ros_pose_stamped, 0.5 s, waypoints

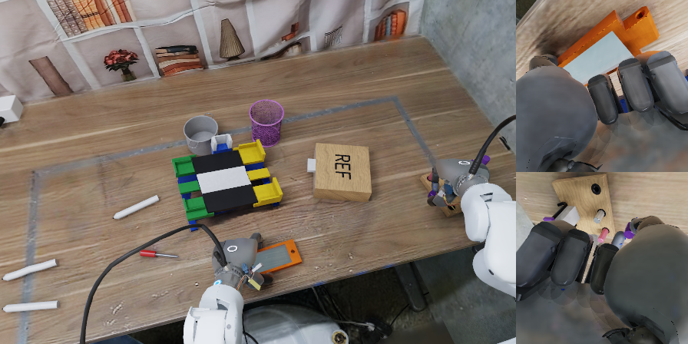R 385 -418 91, 3 -4 -100, -74 67 -5, 10, tips -30 -160 223, -28 -177 225, -10 -145 131, 11 -149 125, 27 -153 115. L 363 -10 10, 2 -34 -94, 100 6 0, 56, tips -35 133 238, -35 201 238, -4 146 139, 19 148 135, 33 153 123. Camera 48 86 875, 53 -15 -83, -27 -96 0
right_pose: {position: {x: 0.3855, y: -0.4178, z: 0.0906}, orientation: {x: -0.403, y: 0.915, z: -0.023, w: 0.005}}
right_gripper: {position: 0.0099}
right_thumb: {thumb_x: -0.0305, thumb_y: -0.1597, thumb_z: 0.2230}
right_index: {index_x: -0.0280, index_y: -0.1770, index_z: 0.2247}
right_middle: {middle_x: -0.0097, middle_y: -0.1447, middle_z: 0.1312}
right_ring: {ring_x: 0.0107, ring_y: -0.1489, ring_z: 0.1252}
right_little: {little_x: 0.0272, little_y: -0.1527, little_z: 0.1146}
left_pose: {position: {x: 0.3631, y: -0.0103, z: 0.0102}, orientation: {x: 0.677, y: 0.716, z: -0.117, w: 0.125}}
left_gripper: {position: 0.0561}
left_thumb: {thumb_x: -0.0345, thumb_y: 0.1330, thumb_z: 0.2378}
left_index: {index_x: -0.0346, index_y: 0.2006, index_z: 0.2376}
left_middle: {middle_x: -0.0038, middle_y: 0.1459, middle_z: 0.1393}
left_ring: {ring_x: 0.0186, ring_y: 0.1479, ring_z: 0.1352}
left_little: {little_x: 0.0327, little_y: 0.1527, little_z: 0.1228}

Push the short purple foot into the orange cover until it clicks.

right_pose: {position: {x: 0.3916, y: -0.3602, z: 0.0875}, orientation: {x: -0.477, y: 0.879, z: -0.023, w: 0.008}}
right_gripper: {position: 0.0000}
right_thumb: {thumb_x: -0.0305, thumb_y: -0.1596, thumb_z: 0.2230}
right_index: {index_x: -0.0280, index_y: -0.1769, index_z: 0.2246}
right_little: {little_x: 0.0272, little_y: -0.1528, little_z: 0.1146}
left_pose: {position: {x: 0.3631, y: -0.0103, z: 0.0104}, orientation: {x: 0.677, y: 0.715, z: -0.117, w: 0.126}}
left_gripper: {position: 0.0134}
left_thumb: {thumb_x: -0.0346, thumb_y: 0.1328, thumb_z: 0.2378}
